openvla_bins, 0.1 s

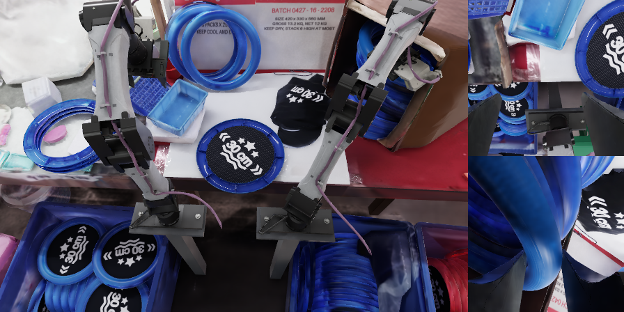R 427 -277 867, 28 23 93, -79 61 9, 37. L -233 -201 802, 8 11 99, 100 4 -8, 87. Camera 872, -4 -53 -84

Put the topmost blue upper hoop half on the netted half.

128 127 128 128 129 127 1 128 128 128 128 128 128 255
